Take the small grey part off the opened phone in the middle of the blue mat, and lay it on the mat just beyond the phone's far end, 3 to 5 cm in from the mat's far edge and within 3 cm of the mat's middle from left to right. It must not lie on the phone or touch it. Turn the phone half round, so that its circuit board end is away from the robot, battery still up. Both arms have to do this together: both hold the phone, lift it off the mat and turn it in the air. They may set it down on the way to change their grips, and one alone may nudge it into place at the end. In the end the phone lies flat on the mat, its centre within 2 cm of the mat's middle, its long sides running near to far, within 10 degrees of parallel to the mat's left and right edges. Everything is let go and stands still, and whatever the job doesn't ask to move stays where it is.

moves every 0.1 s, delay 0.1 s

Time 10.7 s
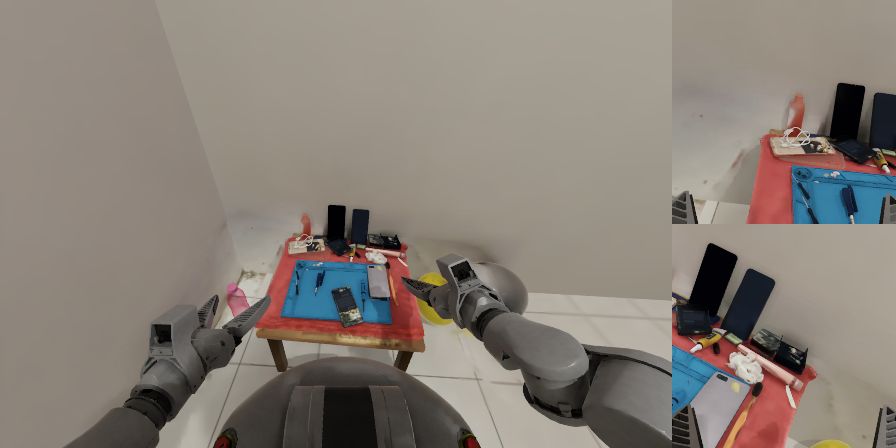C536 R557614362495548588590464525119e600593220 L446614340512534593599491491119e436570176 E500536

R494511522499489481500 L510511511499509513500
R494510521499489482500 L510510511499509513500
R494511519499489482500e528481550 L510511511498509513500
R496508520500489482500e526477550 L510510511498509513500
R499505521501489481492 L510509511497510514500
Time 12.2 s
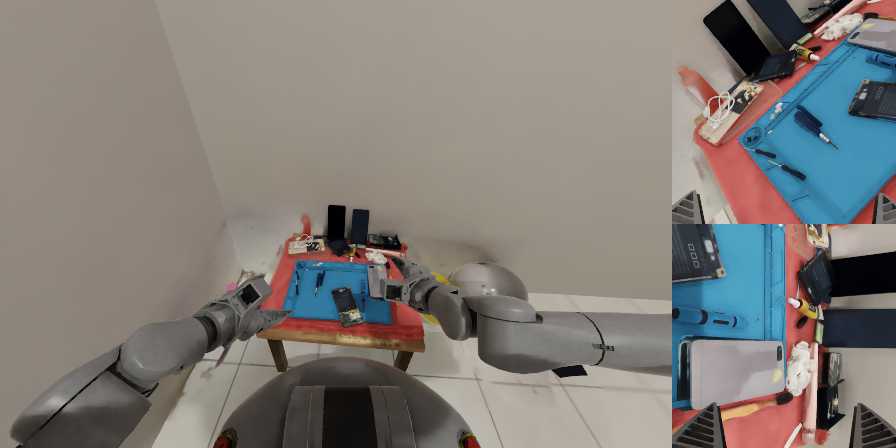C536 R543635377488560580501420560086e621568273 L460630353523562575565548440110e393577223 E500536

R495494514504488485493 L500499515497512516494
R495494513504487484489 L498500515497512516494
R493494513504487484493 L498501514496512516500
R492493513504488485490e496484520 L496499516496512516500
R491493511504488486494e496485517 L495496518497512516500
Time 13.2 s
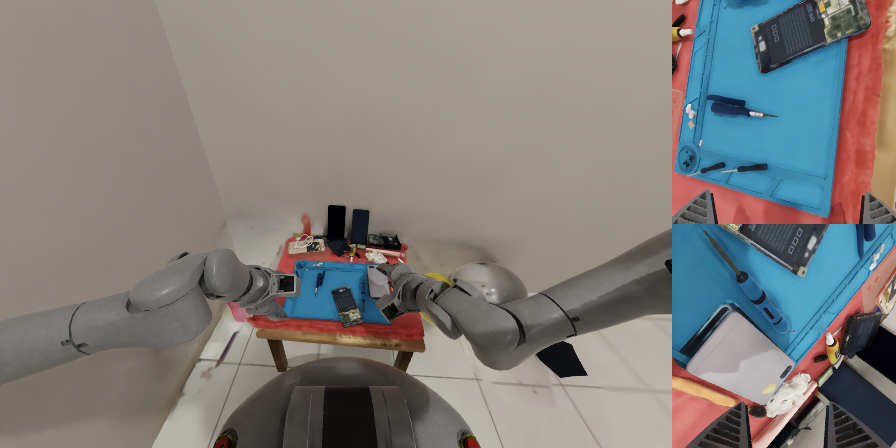C536 R537638380487561578436434540050e618549294 L464638357515586548501549413093e385552276 E500536

R494502500501488485493 L504491518498515512500e509489527
R493499502501488485489 L506494514497516511494
R490496504501487486493 L507497511496517510494
R490497503500487486489e493482512 L507498510497517509494
R490497503500487486493e492482512 L507498509497517509500
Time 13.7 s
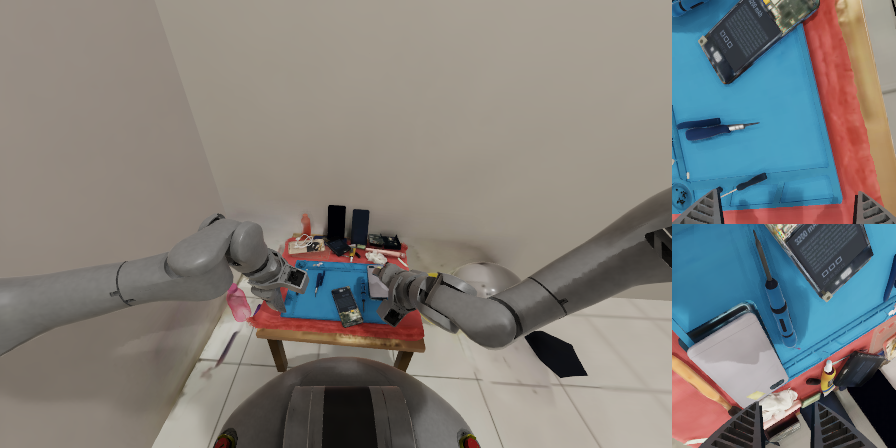C536 R534640380486564575415453524031e614541301 L466639360510592537467538414085e389546288 E500536

R491499501499487486489 L507499506497518509500e509480521
R490498502499487487493 L508499506498518508500e509477521
R489498503498488487490 L508492512500518507494
R491500502497488487494 L509495509500519507494
R488499502496487488500 L510500502499519507494
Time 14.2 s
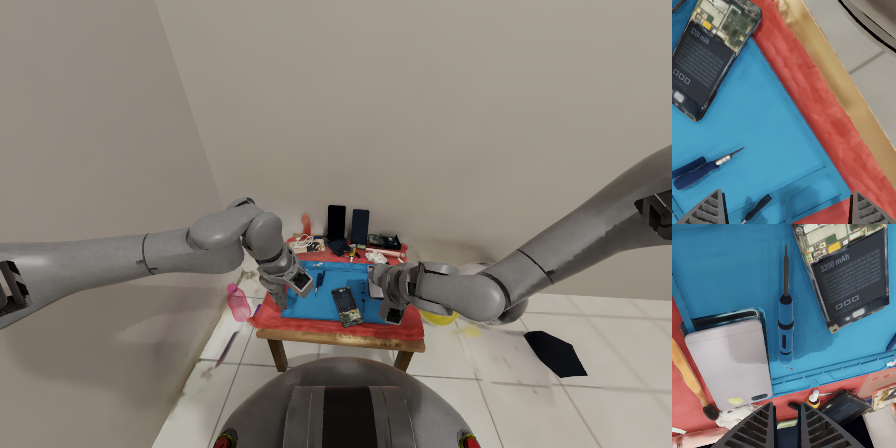C536 R529641379485570569403475504013e609532307 L470641361506596529437526427078e393540297 E500536

R487498503496488488500 L510500501500519506500e509483514
R485497505495487489500 L511500500501520506500e507481512
R486499504494487490500 L511493506504520505500
R485500506494487491500 L512496503505520504500
R483502506493488492500 L512500498504520504500
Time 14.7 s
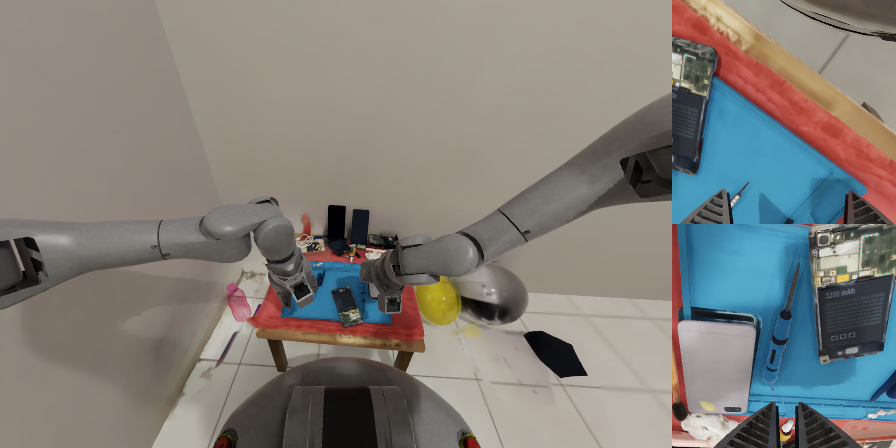C536 R522642379485580558402494484011e601522313 L475642359506596527413518454074e397535302 E500536

R482504508492488493500 L513501496505519504500e505487507
R482506508491488494500 L514500496506519504500e505486507
R484507508492489495500 L516493500509519503500
R485506508492491496500 L516497497509519503500
R490505506495495498500 L515501492508519504500
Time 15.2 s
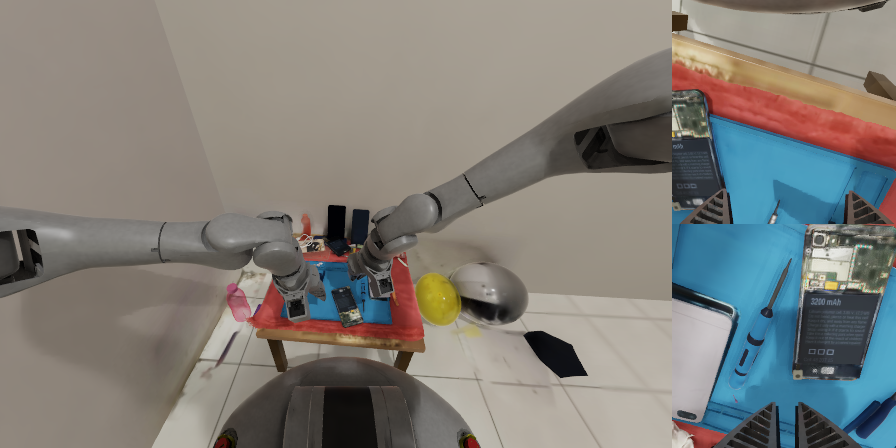C536 R514645382484589543407500465011e591517318 L481643357509594534402514487074e398532304 E500536

R495505504 L514500492509518504500
R498506501 L516500491510517503500
R498505501 L514501490509515502500e501499501
R498503501 L509502491505511502500e502496502
R498502501 L509494500506508501500
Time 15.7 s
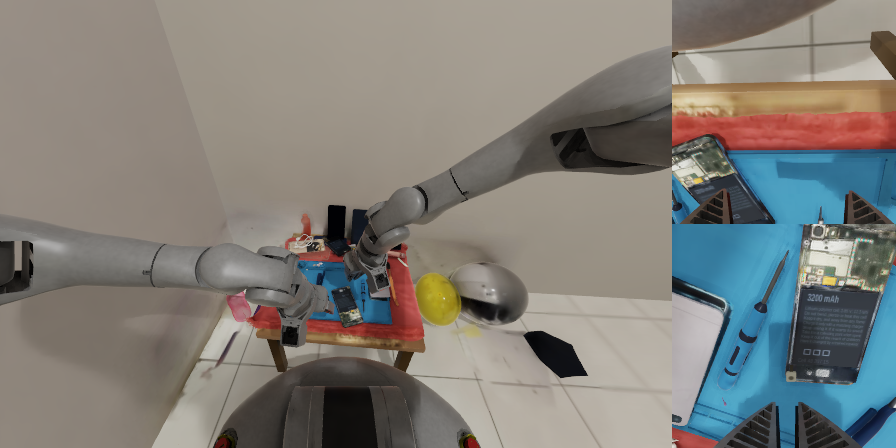C536 R513648383484591539407500462011e587518320 L487645352514588545402507517074e398534304 E500536

R499501501 L509496499507508501500
R499501501 L508500495505507501500
R499501502 L506502494504506501500
R498501502 L505501496503504501500
R498501502 L505501495502504501500e502498503
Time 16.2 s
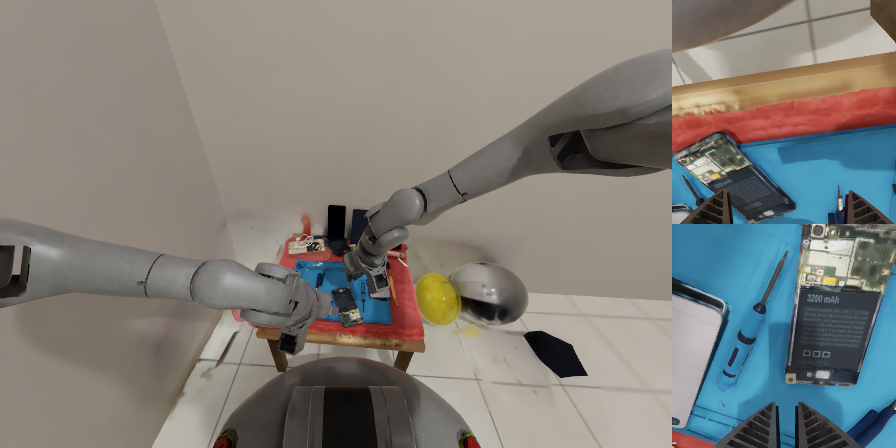C536 R512648383484591539407500462011e587519320 L490644352517584551404502529074e399534304 E500536

R499501501 L505500496503505501500e502498503
R499501501 L507496500505505500500
L505497500503503500500
L503499499
R499499501
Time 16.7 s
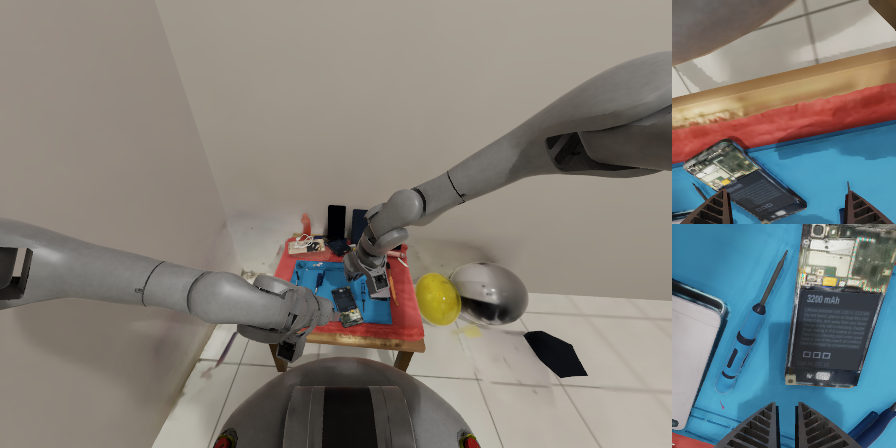C536 R512649384484591539407500462011e586520320 L491644351519582554406499535074e399535304 E500536

R499499501
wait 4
R498506504
R496512506501501500500
R495520507500502500500
R495522507500503500500
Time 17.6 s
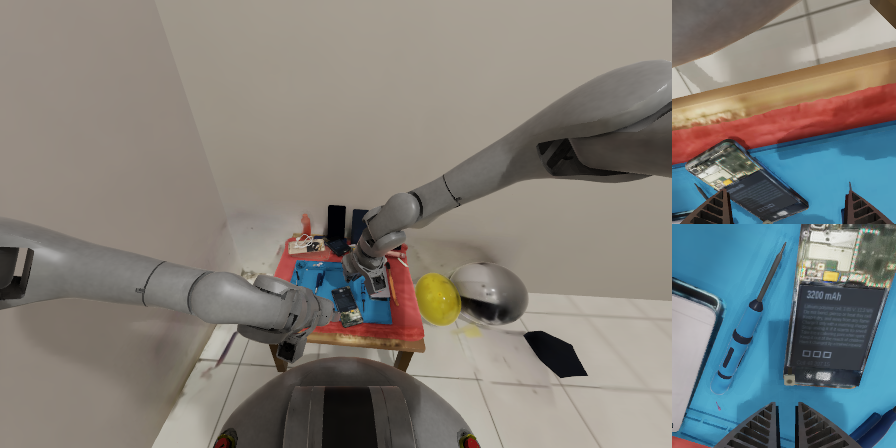C536 R512652385484590540407500462011e585522321 L492644351519582554406499535074e399535304 E500536

R496515504
R497512501
R498511502
R498509501
R499506501
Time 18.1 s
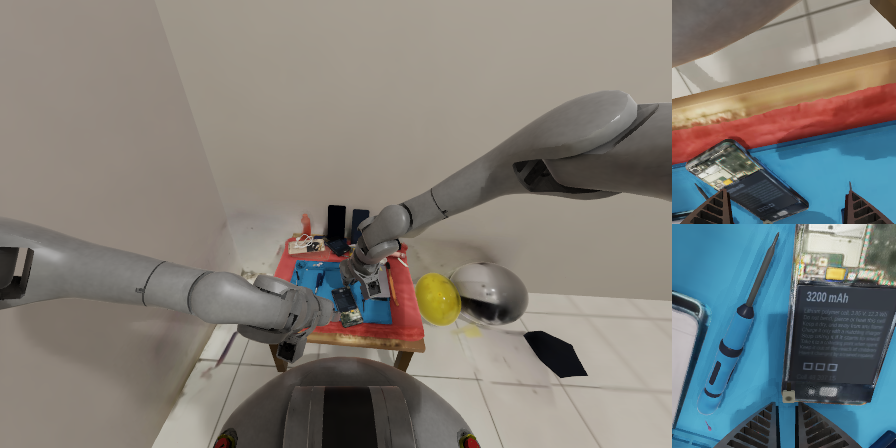C536 R510659387485590540407500464011e582528322 L492644351519582554406499535074e399535304 E500536

R499504501
R499504501
R500504501
R500504501
R501502501500500500495
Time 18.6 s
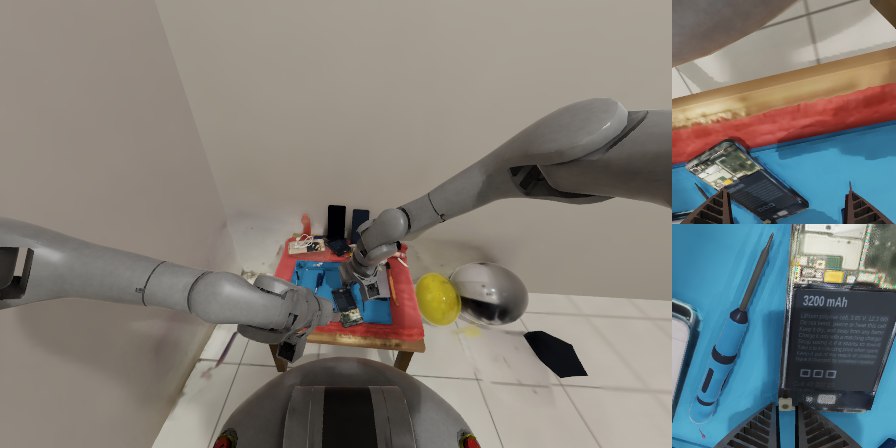C536 R510661387485590540407500464011e581529322 L492644351519582554406499535074e399535304 E500536

R501502500500500500495
R502502500500500500495
R502502500
R502502499
R502502499
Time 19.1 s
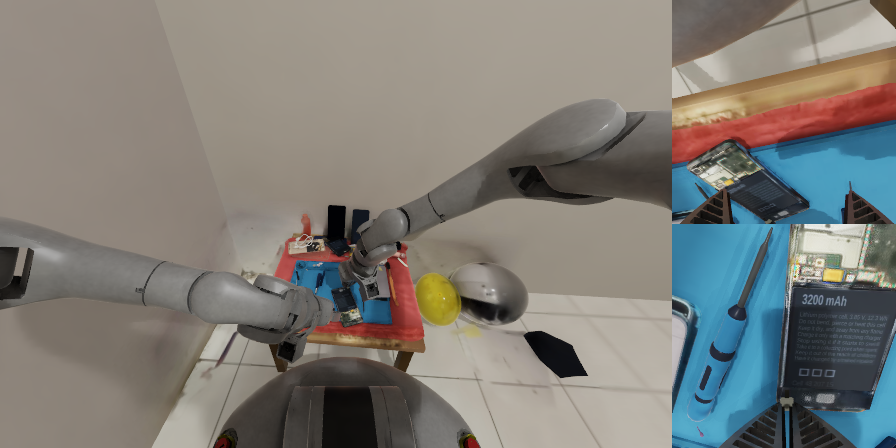C536 R509661387484590540407500464003e581529322 L492644351519582554406499535074e399535304 E500536

R502497500500501500507
R502493500
R502490500
R502489500
R501492500
R501496500
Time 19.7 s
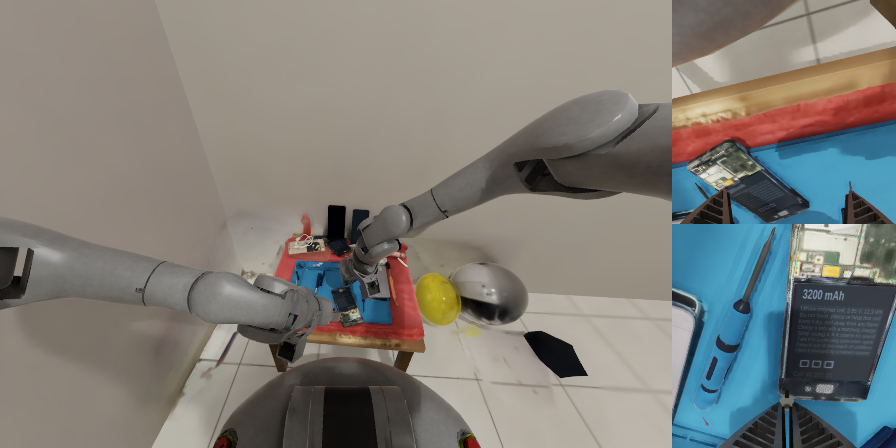C536 R510658387484590541407500464003e582527322 L492644351519582554406499535074e399535304 E500536

hold
hold
hold
hold
hold
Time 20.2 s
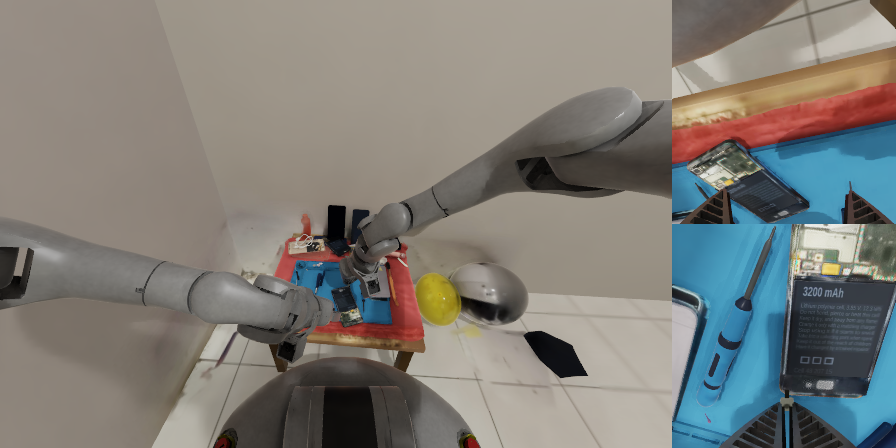C536 R510657387485590540407500464003e582527322 L492644351519582554406499535074e400535305 E500536

hold
R498499505 L505502501499494500500
R497498510 L510504501498489500500
R492497523 L513506501498487499500
R488498530 L513508500498487499500
R491499520 L508506499498492500500e523503514
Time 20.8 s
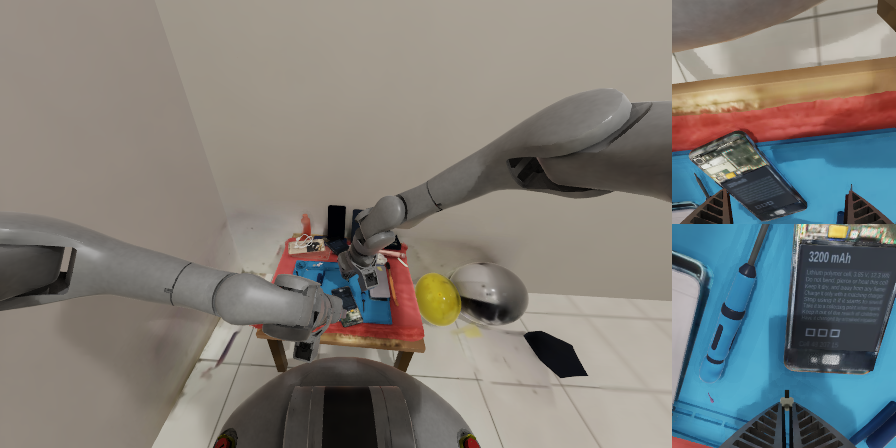C536 R508655394485590541406500465003e579528323 L495645352512583555402500521074e408538310 E500536

R491504519 L509506499498493500500e532489520
R488506526 L510502506499489500500
R491505520 L510496510501492500500
R493508512 L512495511502492500500e540478517
R493511513 L510502506499489500500e548479516
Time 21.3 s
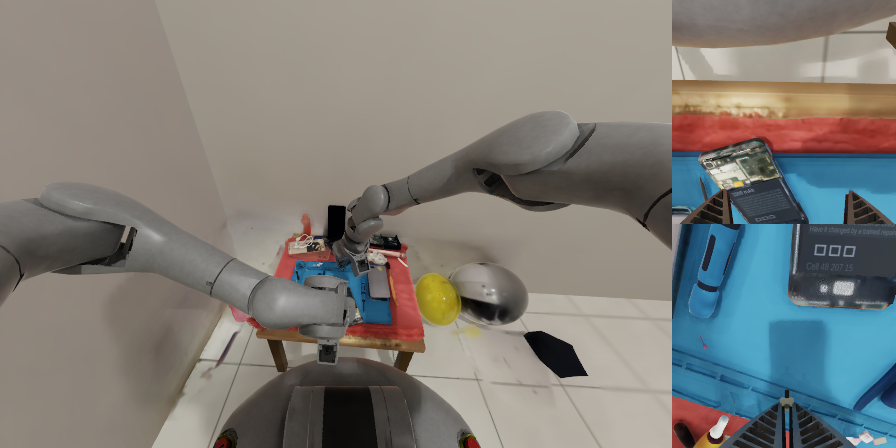C536 R505656405485590541406500465003e570533324 L499648350504585552400500507074e424534320 E500536

R493512511 L516499509500488499500
R494512506 L517499509500488500500
R497511503 L514503505499487500500e547490505
R498509501 L515501506500487500500
R499507500 L516501507500487500500
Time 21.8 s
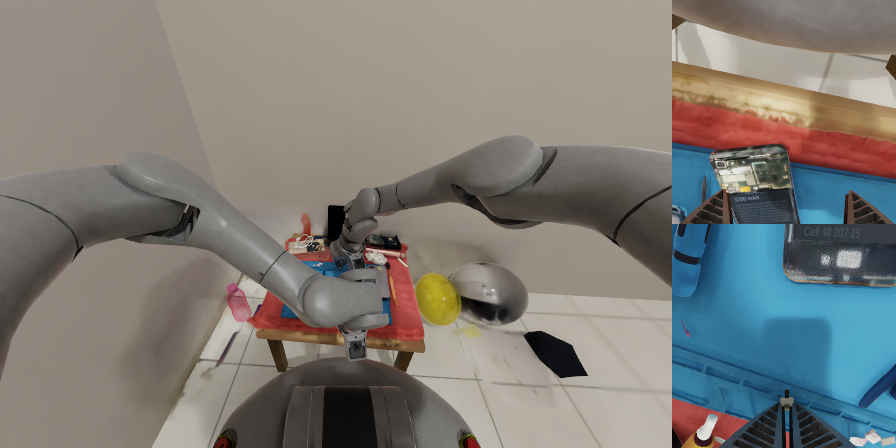C536 R503660410485590540406500466003e564540323 L505650352493587549401500485074e445528324 E500536

R500506500 L514504504499487500500
R501504500500499499514 L508503502499493500500
R501503499500499499512 L504501501
R501503500500499499508
R502503500
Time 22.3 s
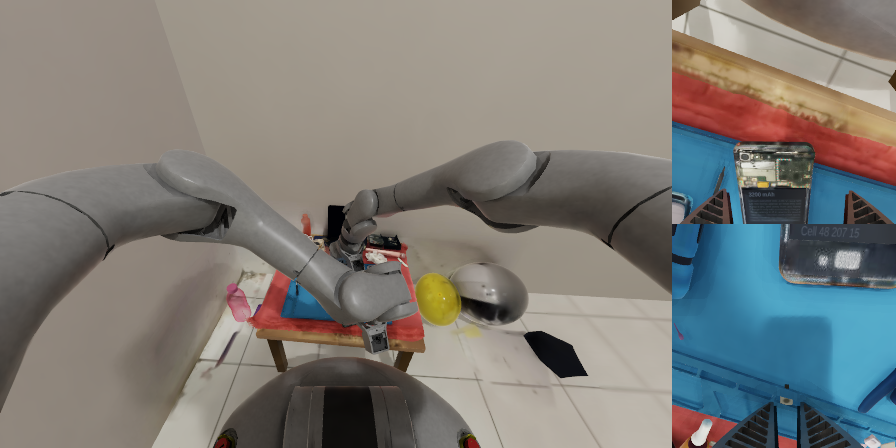C536 R502661410485590540406500465014e563541323 L510650353487587547404500472074e456528324 E500536

R502503500
R501502499
R501502499
R502501499
R502500500 Le512485498
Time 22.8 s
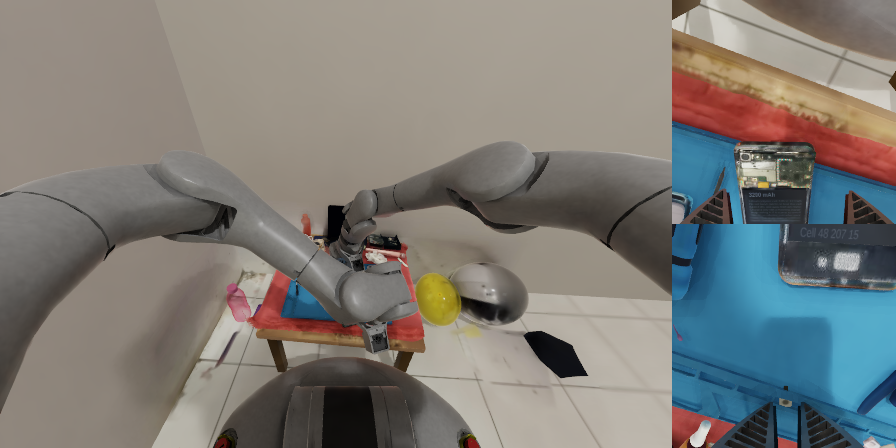C536 R502661409485590540406500465014e563541323 L510651353486587547404500472074e457527324 E500536

R502499501 L499500500e515482498
R503495498 L503494509
R503491495499500499500 L501497506
R502488484495502498518 L499501505499499499500
R502488472491502497518 L498502506e506485498
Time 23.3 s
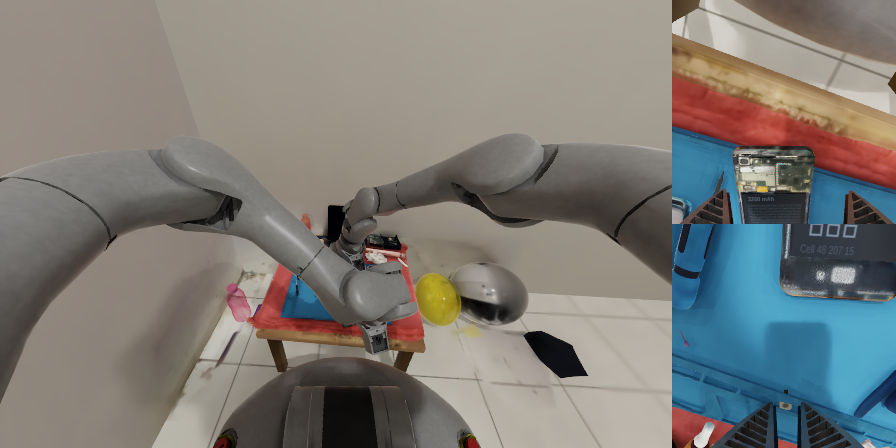C536 R503659406486591538406500465018e564538324 L510651353486588546404500472074e460523323 E500536

R501492480494501498511 L498502505e511482497
R502495480495501498534 L502497509501501499500
R502498473494502498533 L501500508
R502499472494501498519e508498500 L498503505499500500500e504492499
R502499481496501499500e507500500 L498503503e507490498
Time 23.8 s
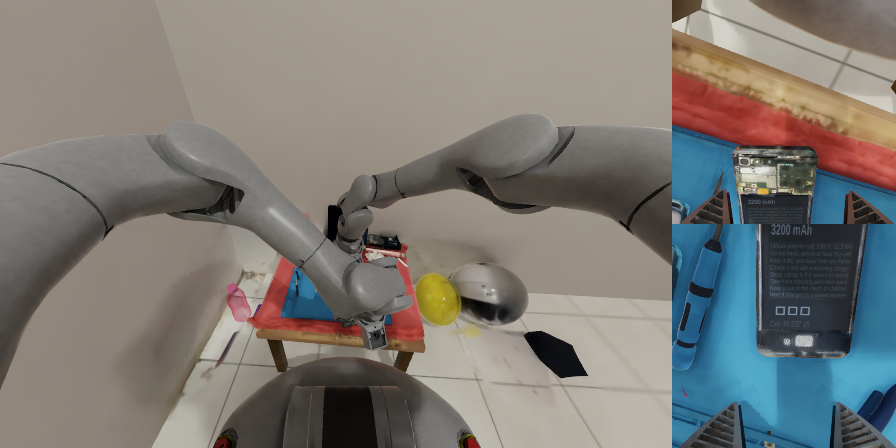C536 R503656393491596527405500468062e565534324 L509654354487589543404500472074e462520323 E500536

R505503484496501498520 L502500506
R503504485496501498520 L501502504500500500500
R501503488496500499511 L499503502499500500500
R500502490497501499500 L500504501
R500502491497501499500 L500503501e503495499
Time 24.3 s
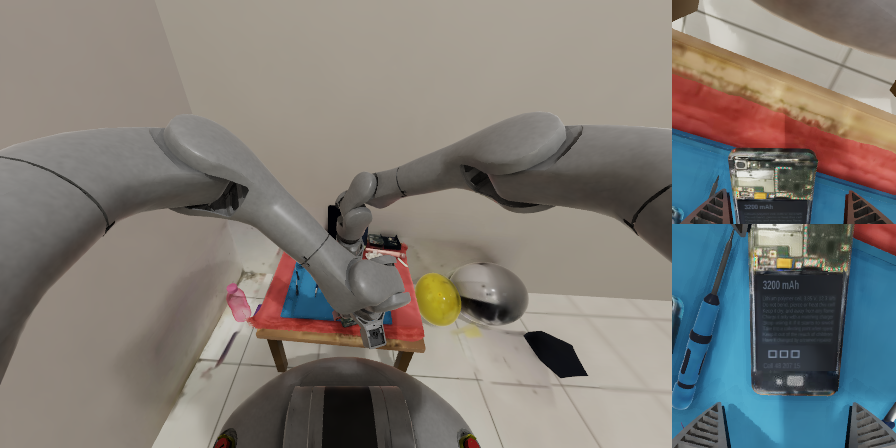C536 R505657386493598521405500470082e565534324 L509655355487590542404500472074e464518322 E500536

R499503492 L499503500499500499500e504494498
R500503494498500499500 L500500503
R499502495 L500499503
R499503496497501499500 L500502502
R500504495496501499500 L500504502499500500500
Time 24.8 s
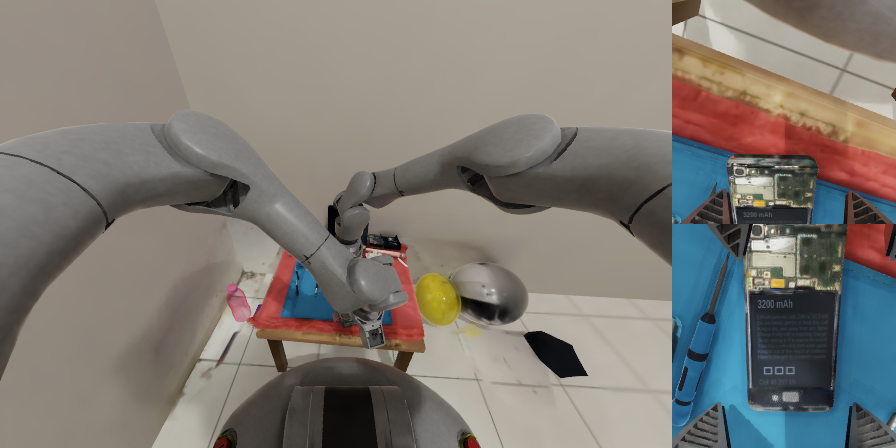C536 R505657383495598517404500471082e564534324 L509656355488590541404500471074e464517322 E500536

R500504496 L500504501
R499503497 L499502500
R499502499
R499502499
hold
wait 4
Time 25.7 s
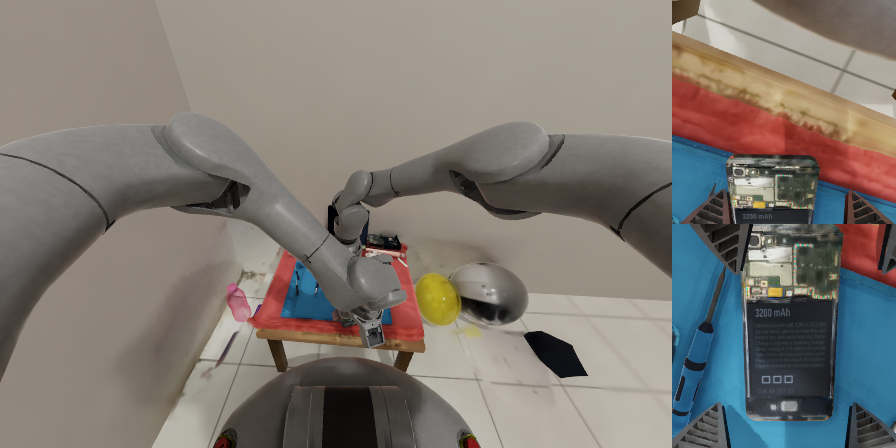C536 R505658382496599514404500471082e562536324 L509657356488591541404500471074e464518322 E500536

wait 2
R500503500
R500506500
R500505500
R501505501
R501506502
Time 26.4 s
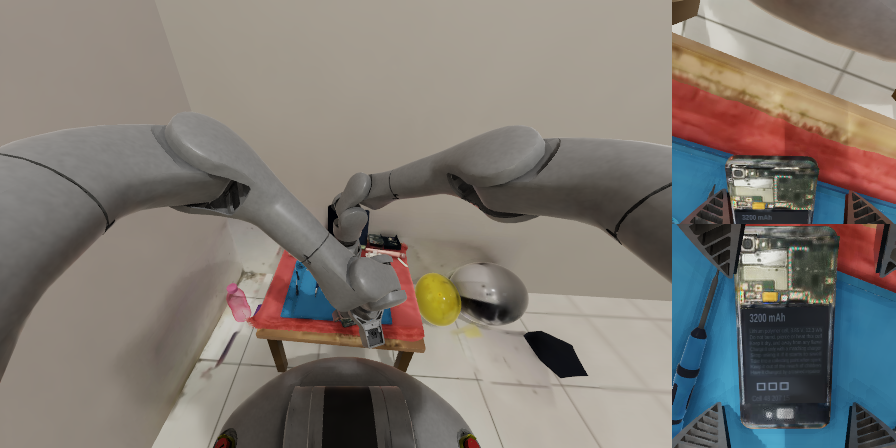C536 R504660381496599514404500471082e561538324 L509657356488591540404500471074e464518322 E500536

R501507503
R502506502
R503506501
R503505501
R503504502
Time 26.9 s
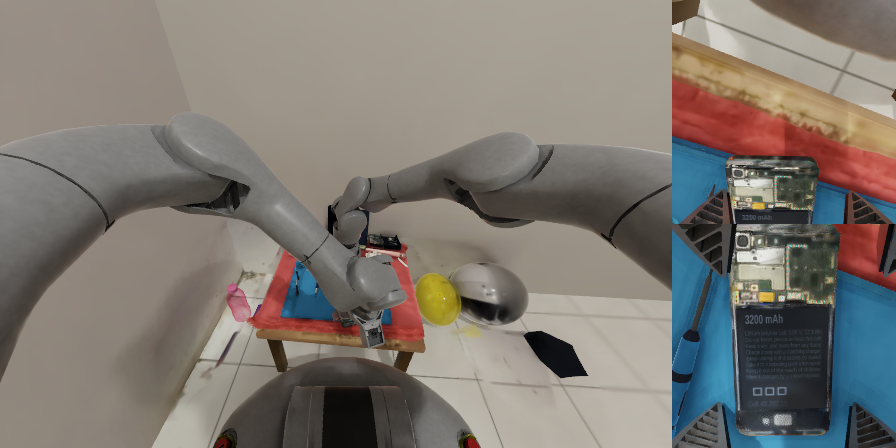C536 R504662381495599514404500471082e561539323 L509657356488591540404500471074e464518322 E500536

R503503503
R502502503
R502501503
R503501503
R503501502
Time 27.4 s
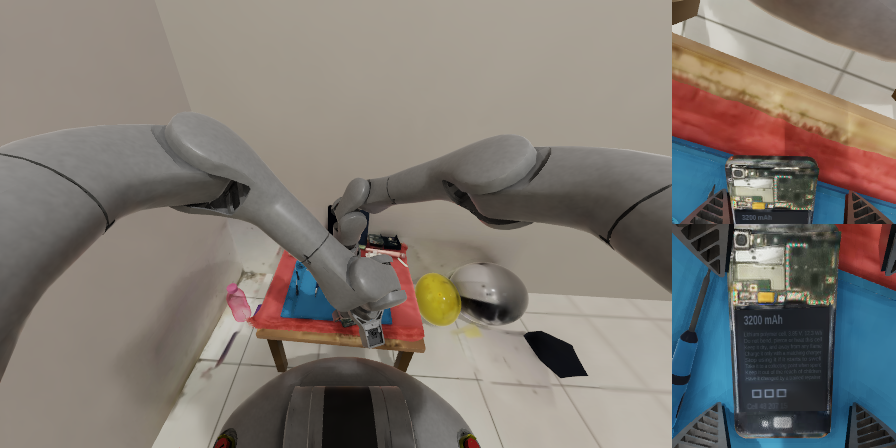C536 R504663381495599514404500471082e560540323 L509657356488591540404500471074e464518322 E500536

R503501502
R503501502
R503501502
R503501502
R503501502
R503501503
R503501503
R502500502
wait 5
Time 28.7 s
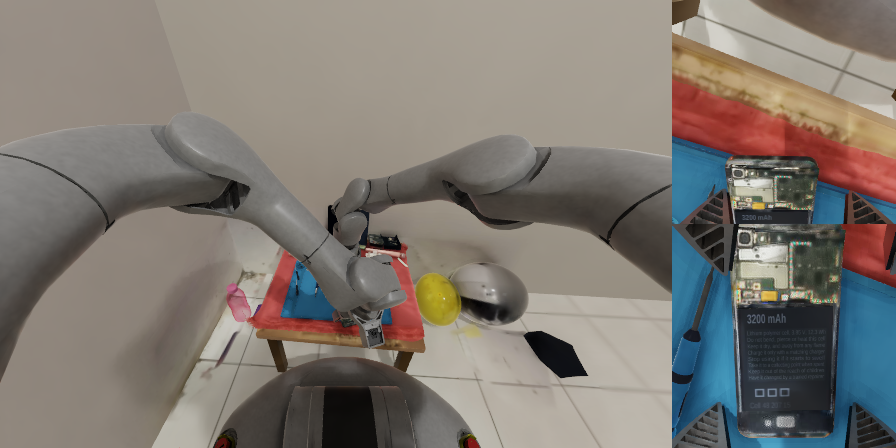C536 R504663382496599514404500471082e560540323 L509657356488591540404500471074e464518322 E500536

hold
hold
R500500501500500500460
R500500500500500500460
R500500500500500500460
R500500499500500500460
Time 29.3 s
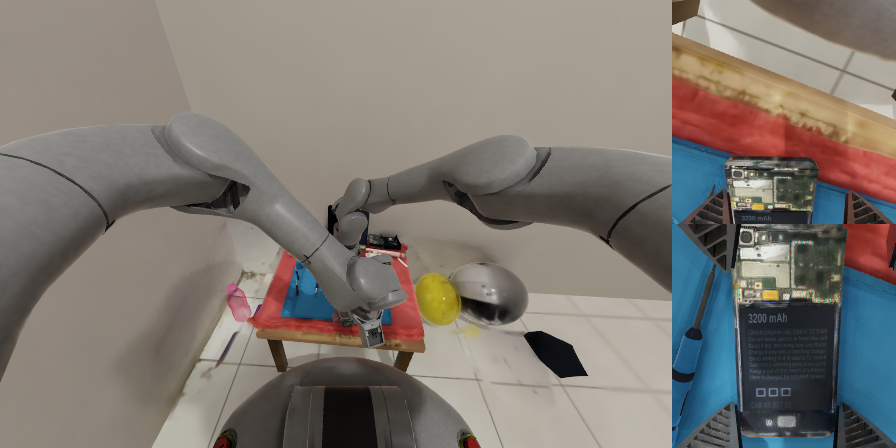C536 R504663382496599514404500471065e560540323 L509657356488591540404500471074e464518322 E500536

R500500500500500500460
R499499500
R499499499
R497499498
R495499497
R494499497
